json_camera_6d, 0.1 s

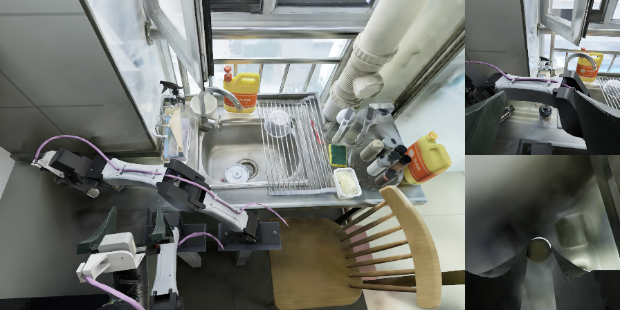R -522 97 878, -75 15 64, 23 -85 47, 29. L -192 108 510, -13 -94 31, 99 -11 8, 87. Camera 962, 2 -48 -88
{"right": {"position": [-0.522, 0.097, 0.878], "rotation": [-0.618, -0.498, -0.609, 0.229, -0.854, 0.467], "gripper": 0.029}, "left": {"position": [-0.192, 0.108, 0.510], "rotation": [0.045, -0.315, -0.948, 0.991, -0.109, 0.083], "gripper": 0.087}}

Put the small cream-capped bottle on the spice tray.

{"right": {"position": [-0.517, 0.078, 0.843], "rotation": [-0.571, -0.509, -0.644, 0.231, -0.853, 0.469], "gripper": 0.000}, "left": {"position": [-0.191, 0.108, 0.510], "rotation": [0.045, -0.315, -0.948, 0.991, -0.109, 0.083], "gripper": 0.087}}
